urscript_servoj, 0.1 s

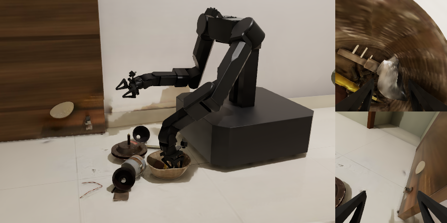R joints -7 20 3 -89 -2 14 18, 516 -275 294, 95 15 -28, 24 -91 33, 79. L joints 44 -22 -91 51 -76 -51 47, 382 243 42, -23 11 -97, -36 91 19, 52. Camera 960 1679 902, -33 -88 -34, -94 35 0
servoj([-0.1267, 0.3486, 0.0461, -1.5456, -0.0285, 0.2515, 0.3056]) # right
rq_move(53) # right
servoj([0.7729, -0.3777, -1.5911, 0.8838, -1.3201, -0.8984, 0.8223]) # left
rq_move(121) # left

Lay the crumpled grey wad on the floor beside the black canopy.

rq_move(52) # right
servoj([0.7680, -0.3727, -1.5901, 0.8779, -1.3202, -0.8972, 0.8208]) # left
rq_move(119) # left
